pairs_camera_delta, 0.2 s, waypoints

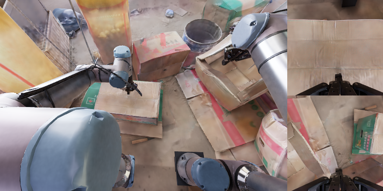R 384 -159 554, -13 28 95, -99 -11 -10, 0. L -102 -23 784, -1 57 82, -99 -13 8, 1. Camera 945, -1 -42 -91

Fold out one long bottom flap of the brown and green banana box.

R: position x=+0 y=+0 z=+0 rotation rx=+0.1 ry=+0.0 rz=-0.1 grip=-1 | L: position x=+0 y=+7 z=+10 rotation rx=-0.1 ry=+0.1 rz=+0.1 grip=-1
